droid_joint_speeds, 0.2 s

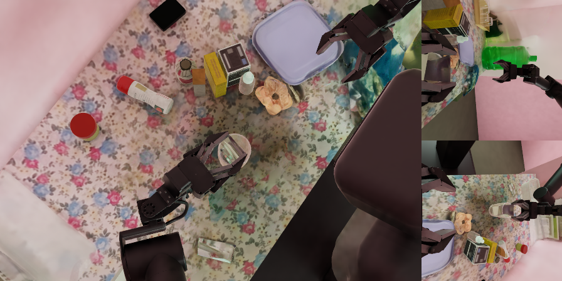R joints -34 -100 87 -130 -34 -3 20, 215 -246 185, 19 67 -72, 96 -26 0, 69. L joints -19 33 -59 -71 32 -31 -64, 284 5 141, -25 -96 -9, -97 25 1, 50. Camera 205 189 1199, 12 -16 -98, -81 -59 0

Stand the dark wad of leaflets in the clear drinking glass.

[0.00, 0.00, 0.00, 0.00, 0.00, 0.00, 0.00, 0.34, 0.00, -0.06, 0.00, 0.11, -0.01, -0.06, -0.03, 0.62]
